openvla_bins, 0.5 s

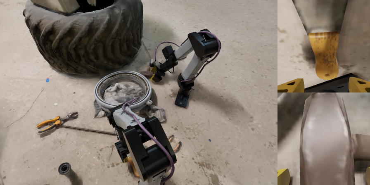R 91 -117 1126, -71 42 56, 8 -75 66, 75. L -29 283 729, 18 86 48, 88 -35 31, 44. Camera 799, 0 -65 -76

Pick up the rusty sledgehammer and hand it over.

128 128 128 128 128 128 39 128 128 128 128 128 128 119
